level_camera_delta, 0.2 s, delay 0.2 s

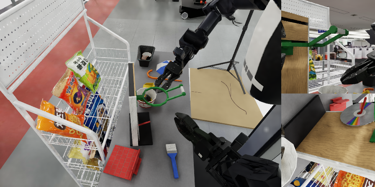R 83 644 656, -64 49 -60, -73 -14 67, 17. L 132 530 392, -56 -1 83, -1 100 1, 29. Camera 763, -1 71 70, 100 1 0

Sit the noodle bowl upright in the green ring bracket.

R496507495503500502501 L508500488500500500501
